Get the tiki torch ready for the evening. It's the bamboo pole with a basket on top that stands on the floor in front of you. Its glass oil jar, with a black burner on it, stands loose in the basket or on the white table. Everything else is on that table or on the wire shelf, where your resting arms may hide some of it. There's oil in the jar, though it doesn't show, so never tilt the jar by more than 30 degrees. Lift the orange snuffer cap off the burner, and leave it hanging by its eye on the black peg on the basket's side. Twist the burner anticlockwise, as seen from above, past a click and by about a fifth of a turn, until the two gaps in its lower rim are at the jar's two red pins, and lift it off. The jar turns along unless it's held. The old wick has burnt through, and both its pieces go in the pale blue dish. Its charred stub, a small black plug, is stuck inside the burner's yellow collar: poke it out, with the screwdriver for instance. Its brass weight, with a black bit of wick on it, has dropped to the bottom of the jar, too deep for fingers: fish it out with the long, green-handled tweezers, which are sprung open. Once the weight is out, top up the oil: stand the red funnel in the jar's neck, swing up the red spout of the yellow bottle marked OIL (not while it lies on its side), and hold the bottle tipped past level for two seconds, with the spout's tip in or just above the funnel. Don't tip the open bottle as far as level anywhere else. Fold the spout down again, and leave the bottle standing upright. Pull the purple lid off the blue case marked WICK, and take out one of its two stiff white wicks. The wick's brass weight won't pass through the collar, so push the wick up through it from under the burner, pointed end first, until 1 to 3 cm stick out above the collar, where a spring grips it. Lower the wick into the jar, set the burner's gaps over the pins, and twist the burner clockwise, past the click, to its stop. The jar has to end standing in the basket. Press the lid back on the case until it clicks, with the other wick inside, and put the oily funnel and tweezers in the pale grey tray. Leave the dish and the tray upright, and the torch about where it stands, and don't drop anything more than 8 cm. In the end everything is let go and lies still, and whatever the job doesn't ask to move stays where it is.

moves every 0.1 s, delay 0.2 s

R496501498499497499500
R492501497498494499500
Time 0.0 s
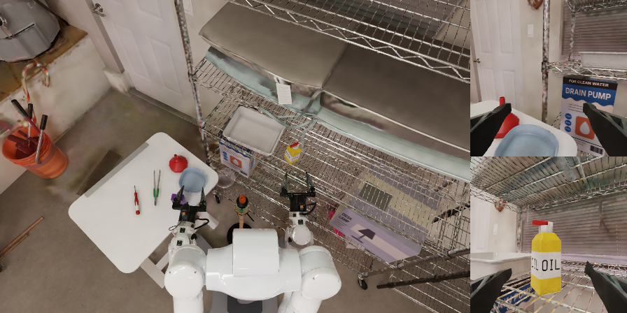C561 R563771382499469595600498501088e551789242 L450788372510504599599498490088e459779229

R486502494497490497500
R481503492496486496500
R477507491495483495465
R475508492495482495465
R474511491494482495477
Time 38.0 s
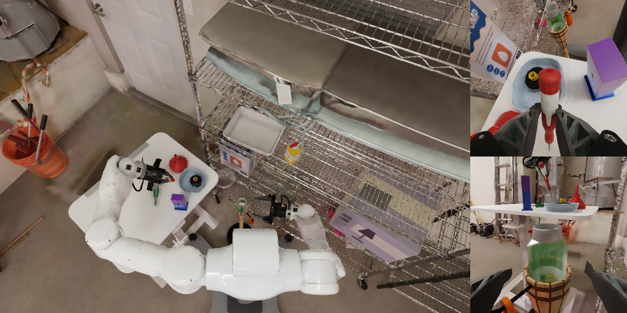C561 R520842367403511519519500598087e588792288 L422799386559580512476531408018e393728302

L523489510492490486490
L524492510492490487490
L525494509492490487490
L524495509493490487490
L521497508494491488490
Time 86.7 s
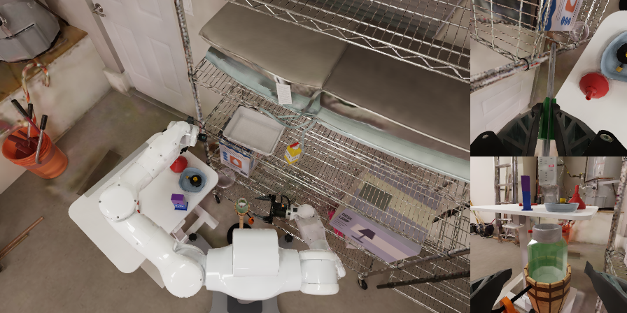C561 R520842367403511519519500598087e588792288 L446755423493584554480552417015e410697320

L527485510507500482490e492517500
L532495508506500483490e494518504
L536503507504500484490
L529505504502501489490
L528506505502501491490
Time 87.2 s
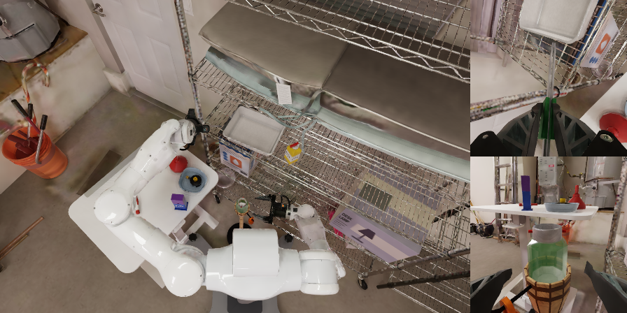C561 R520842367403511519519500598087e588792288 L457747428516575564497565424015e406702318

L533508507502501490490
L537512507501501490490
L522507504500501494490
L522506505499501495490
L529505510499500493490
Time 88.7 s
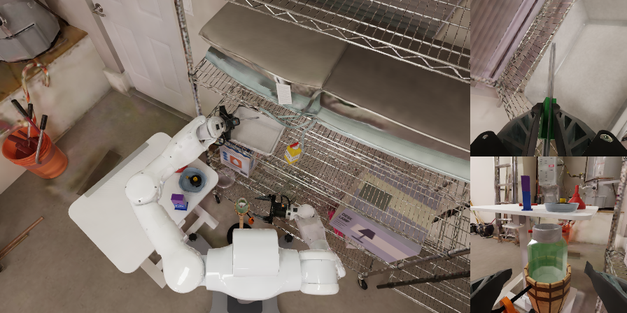C561 R520842367403511519519500598087e588792288 L499755441543565562518561423015e423713337

L513502507
L508501504
L507501502499500498490
L507501503
L508501503
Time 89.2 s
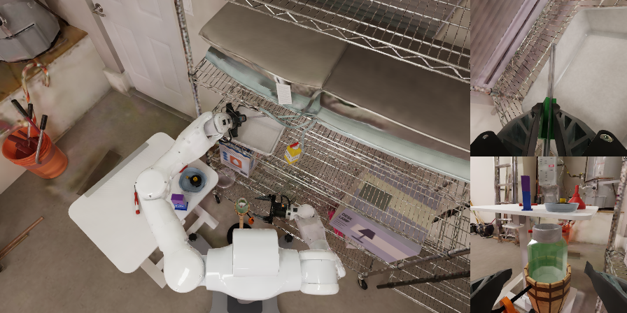C561 R520842367403511519519500598087e588792288 L505756444545566560519559421015e430714341

L509501503499500499490
L509501503
L507501502498501499490
L504501500
L501500500
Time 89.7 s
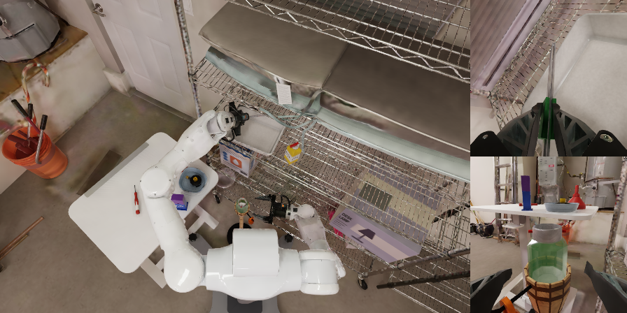C561 R520842367403511519519500598087e588792288 L509756446546566560520558421015e433714343

hold
hold
L502502496
L503504493500499500490
L503509491500499501490
L505513490500499502490
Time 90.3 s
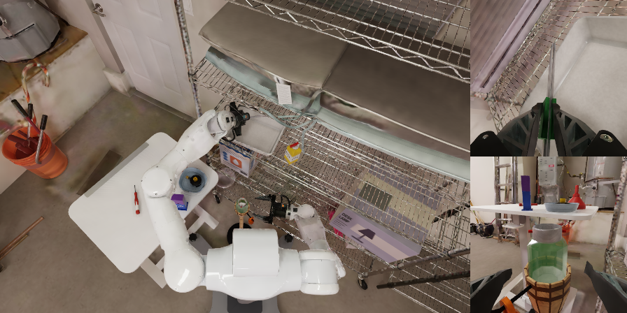C561 R520842367403511519519500598087e588792288 L510757445546566559520557420015e433715343

L503518492
L502520494
L499517497
L499513499
L499511500
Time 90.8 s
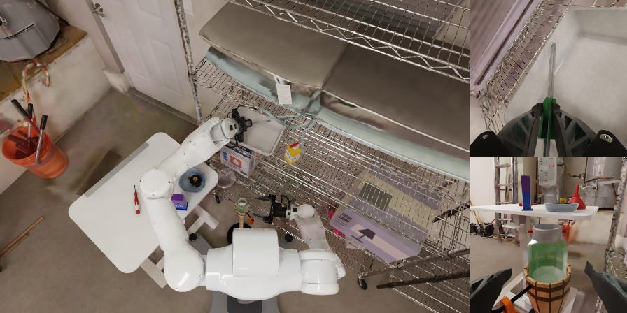C561 R520842367403511519519500598087e588792288 L511764441544567559520557420015e431717342

L498511500
L499509500
L499508500
L499508500
L499509500
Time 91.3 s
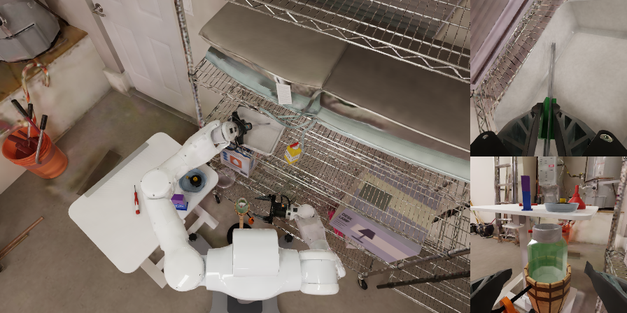C561 R520842367403511519519500598087e588792288 L511768441545567559520557420015e431719343

L499508500
L499505500500500501524
L499502500500500501524
L499501500500500500518
hold
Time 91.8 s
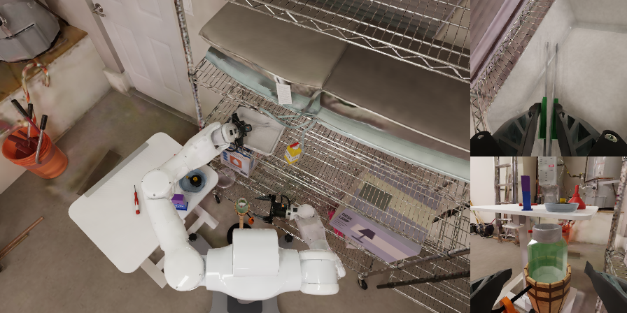C561 R520842367403511519519500598087e588792288 L511771441544567559520557420027e431721343

hold
hold
hold
hold
hold
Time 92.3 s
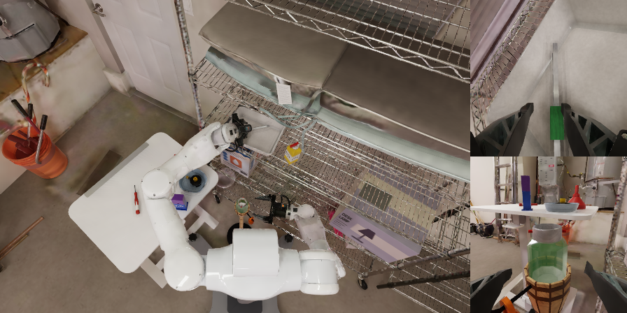C561 R520842367403511519519500598087e588792288 L511771441544567559520557420037e431721343

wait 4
L498492496
L495485493
L488472487
L484465482500499498500
L477469483501498496521
L473479485501498494521
L474487488501497494512
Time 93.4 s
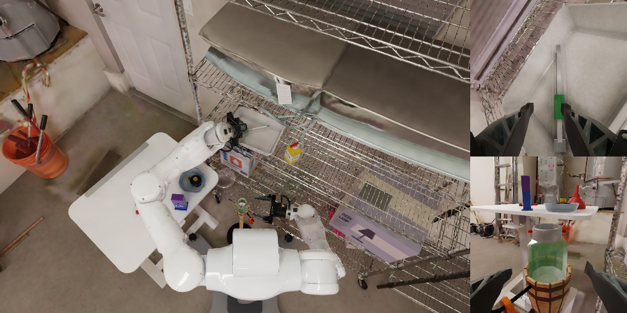C561 R520842367403511519519500598087e588792288 L506763437544567560521557420037e425717339

L474494490501497493500
L471502489501496492500
L464506491501495491500e473519473
L480503493501497494500e484514483
L480507495501497495500
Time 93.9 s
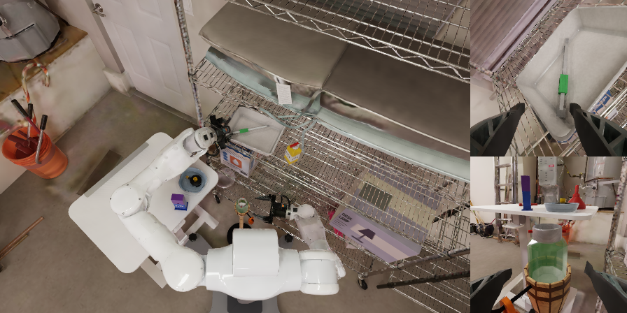C561 R520842367403511519519500598087e588792288 L490758430548560564533555424057e409719327

L476509493502496492500
L465515493501494491500
L480509495501497495500
L481510496501497495500
L477514495502496492500
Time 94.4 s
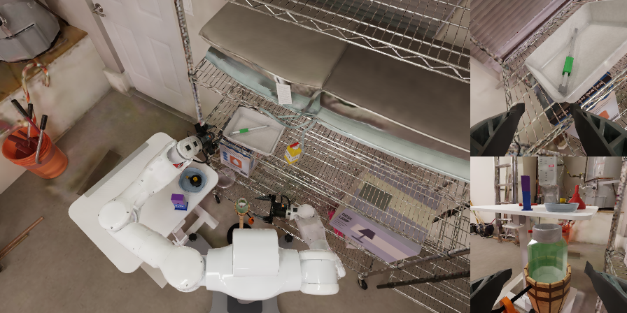C561 R520842367403511519519500598087e588792288 L477762428551552569545552427057e401725317

L467522495501494492500
L480515496500497495500
L481515496501497495500
L476516496502496493500
L468524494500494492500
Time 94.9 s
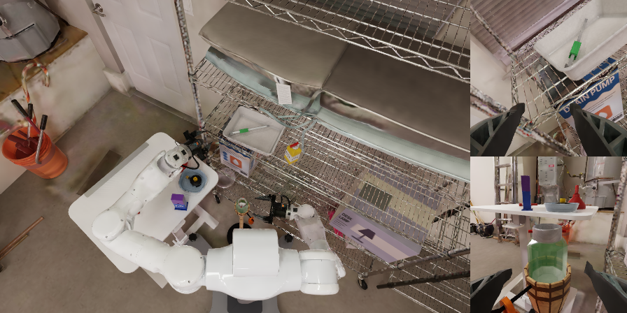C561 R520842367403511519519500598087e588792288 L465769426552544574555549432057e396728308

L479515496500496495500
L479516496501496495500
L476517496502496493500
L467525494500494492500
L479515497500496495500
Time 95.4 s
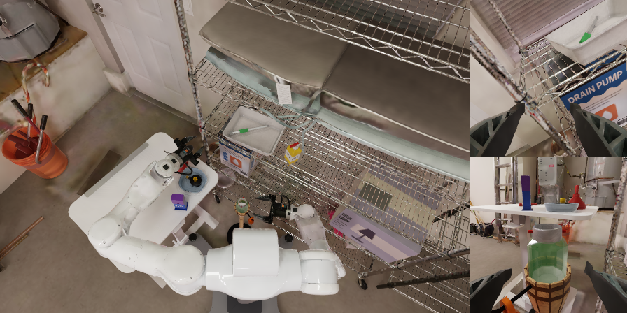C561 R520842367403511519519500598087e588792288 L454776424551535578565544438057e394730302

L479516497500496495500
L475516497501495493500e499509493
L467525494500494493500e499510492
L479514497501496495500
L479515497500496495500
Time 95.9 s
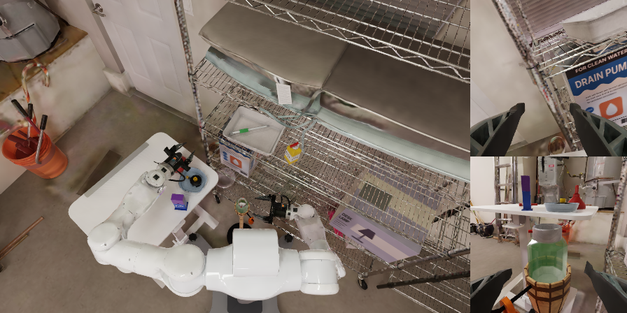C561 R520842367403511519519500598087e588792288 L441786422548528583575536444057e393733298

L475517497501495492500
L470525495500495492500
L481518496500497495500
L482518496499497494500
L480522496499496491500
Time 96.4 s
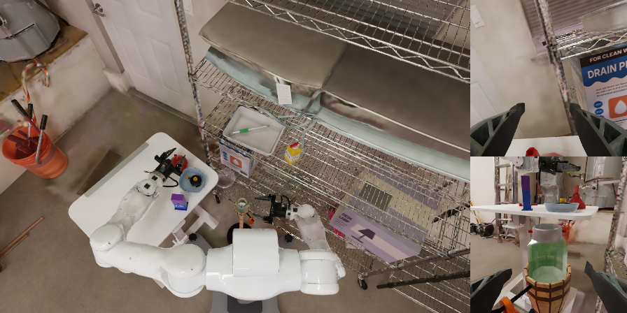C561 R520842367403511519519500598087e588792288 L429794420545521587582527451057e393737297

L475528494498495492500
L484518496498497495500
L489516496497498495500
L492516495497498494500
L492517494497499495500
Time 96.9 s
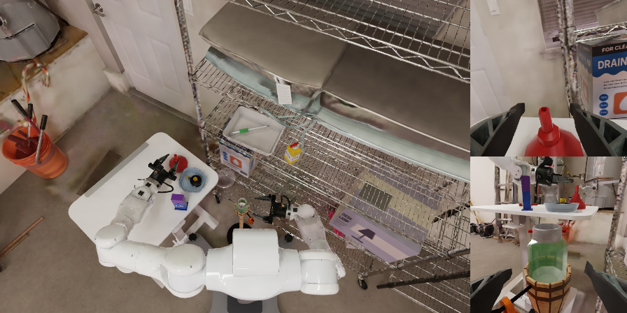C561 R520842367403511519519500598087e588792288 L420803418542518589588516455057e394741299

L494514495498499495500
L494511496498499496500
L497508497
L498506498499500498500
L500506498499500497500
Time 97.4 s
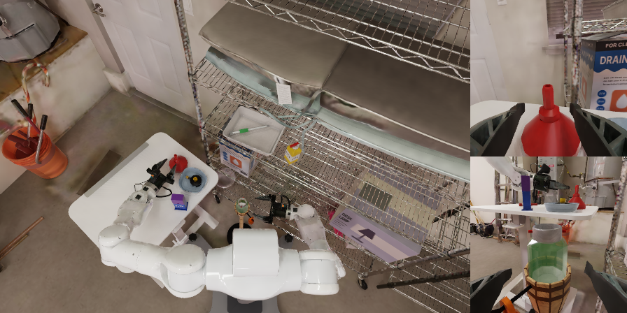C561 R520842367403511519519500598087e588792288 L416810415542519589590507457057e395744299

L500506497498500497500
L499506497
L499506497499499498500
L500504499
hold
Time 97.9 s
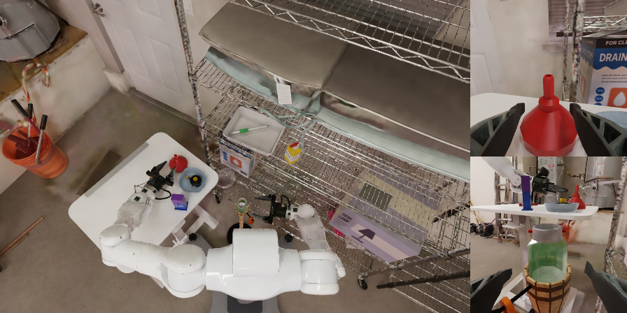C561 R520842367403511519519500598087e588792288 L415813413542519589590503457057e395745299

hold
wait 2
L502501505
L504502509
L507503514
L508502517
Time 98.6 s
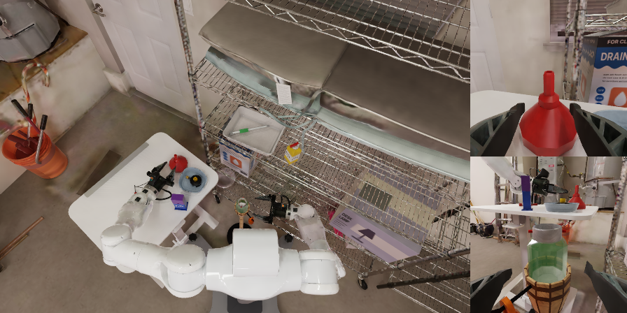C561 R520842367403511519519500598087e588792288 L415814414542519589590502457057e396745300

L507501515
L505501512
L503501511
L504500510
L504500508
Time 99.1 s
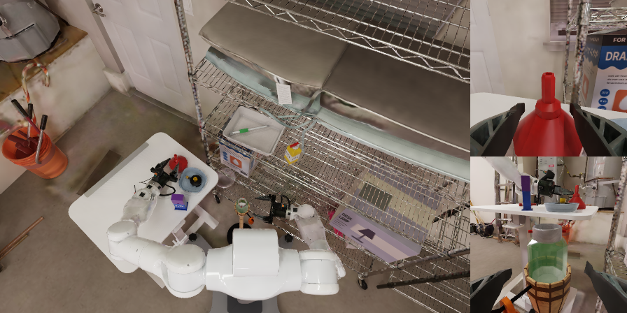C561 R520842367403511519519500598087e588792288 L419816420541519589591501458057e399749305

L503500507
L503500507
L503499508
L504499507
L502499504500501500460
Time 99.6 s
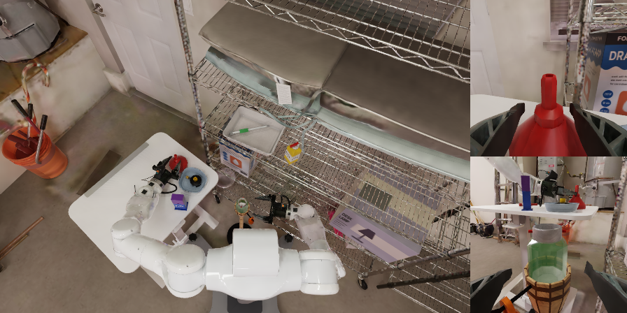C561 R520842367403511519519500598087e588792288 L420817424541519589591501458057e401751307

L501499502500501500460
L500498501500500500460
L501498501500500500468
L500498501501500500468
L499498501501500500468
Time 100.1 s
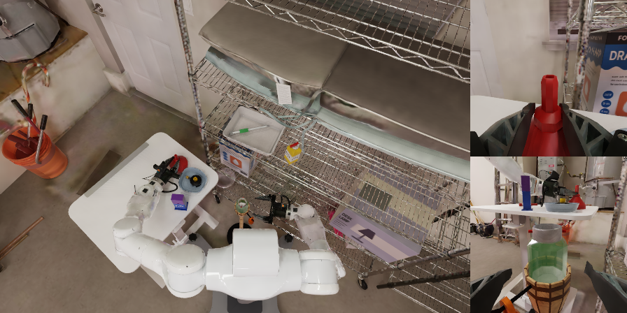C561 R520842367403511519519500598087e588792288 L421817425542519589590501457033e402752308

hold
hold
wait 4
L501493500
L502486500
L508473499501502504490
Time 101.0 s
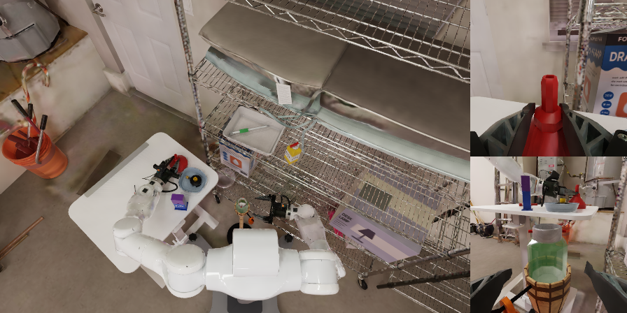C561 R520842367403511519519500598087e588792288 L421817425542519589590501457033e401751308

L517465498502504507490
L532463496504507510490
L543468493504509513490
L544478491504509512490
L538486491504507510490
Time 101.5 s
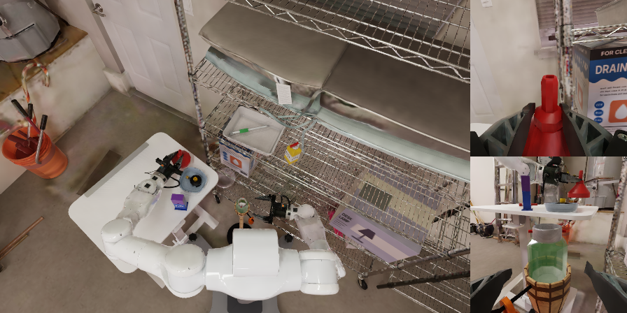C561 R520842367403511519519500598087e588792288 L428804425545520587587511453033e397743304

L534492490503506510490
L521494493502504506490
L521496492503504507490e499502495
L526499489504504510490e499503495
L534497487505505510490
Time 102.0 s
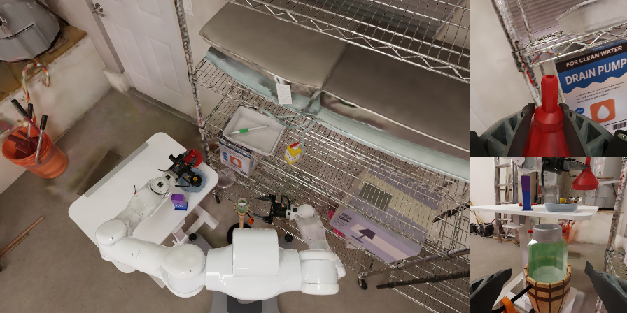C561 R520842367403511519519500598087e588792288 L447796420552524582577530443033e395739302

L534498485506505512490
L533500484507505514490
L524500488505504510490
L519501491506502511490
L519503491508502516490
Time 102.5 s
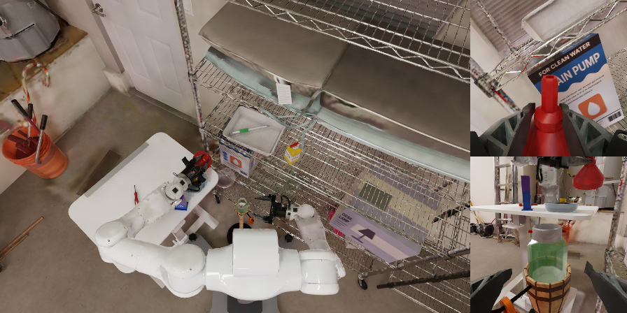C561 R520842367403511519519500598087e588792288 L462796414553526581564550442033e394739301

L523505489508504517490
L518505491509503517490
L515506491510503517490
L515507490510503516490
L514508491510503515490e503511502
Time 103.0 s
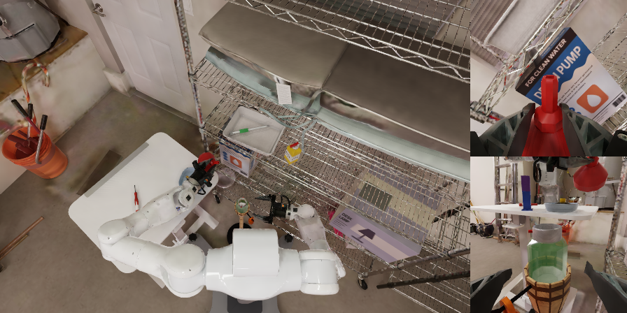C561 R520842367403511519519500598087e588792288 L472798409548529583543575449033e395740303

L514508490511503515490e504513502
L513508491512503514490
L514508491513504513490
L513510490513504513490
L512510490513504514490
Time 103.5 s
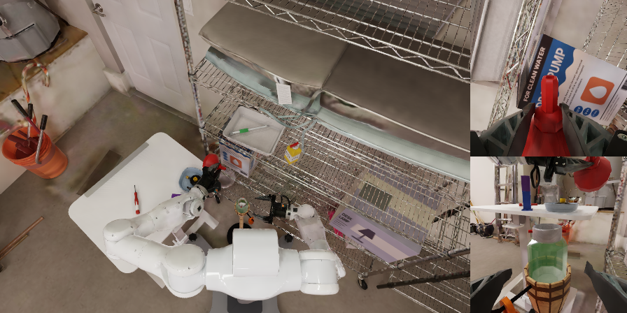C561 R520842367403511519519500598087e588792288 L479801405546523586517592466033e397745305

L512510489513504514490
L512509488514505513490
L512509487514505513490
L510509487514504513490
L510509486514504512490
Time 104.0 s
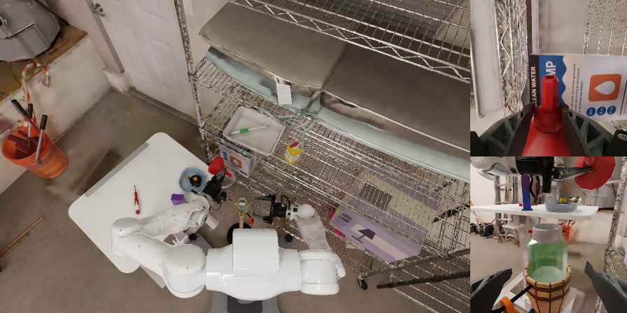C561 R520842367403511519519500598087e588792288 L485804400548512587492599491033e401750308

L510509486514504513490e506513500
L510508486514504513490e506512500
L509507487514503512490
L510507487514504512490
L511509485514505513490
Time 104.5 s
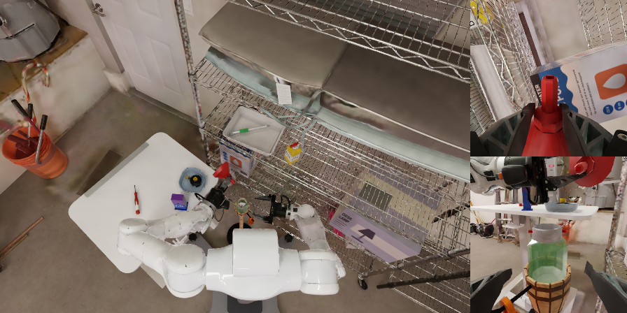C561 R520842367403511519519500598087e588792288 L490807394552502585472595515033e404755309

L510508486514504513490
L510506487515504513490
L510506487515504513490e505510498
L509507487515504513490e504511495
L508507486514504512490
